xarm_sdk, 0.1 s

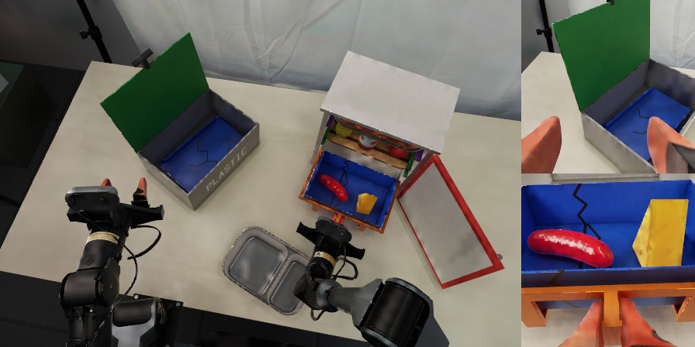R 300 -107 71, 88 -24 -42, -26 -96 0, 12. L 216 337 313, 91 18 -38, 19 -98 -2, 59. Camera -19 33 970, 42 7 -90, 17 -99 0
right.set_servo_cartesian([299.6, -106.9, 70.8, -179.5, -65.2, -15.7])
right.set_gripper_position(100)
left.set_servo_cartesian([215.8, 337.3, 312.9, -177.7, -67.5, 8.9])
left.set_gripper_position(510)

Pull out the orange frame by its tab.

right.set_servo_cartesian([291.5, -107.8, 70.5, -179.5, -64.8, -15.3])
right.set_gripper_position(46)
left.set_servo_cartesian([215.8, 337.5, 312.8, -177.7, -67.5, 8.9])
left.set_gripper_position(506)
